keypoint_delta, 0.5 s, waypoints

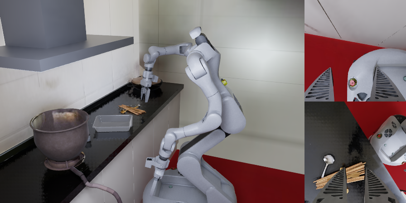R -64 735 2064, -14 99 -9, 54 0 -84, 54. L 4 1117 1438, -26 97 4, 19 1 98, 119. Base. Camera 832, 0 34 94, 100 0 0

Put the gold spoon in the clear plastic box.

R500500500502500496498500504 L500500500 B525500507
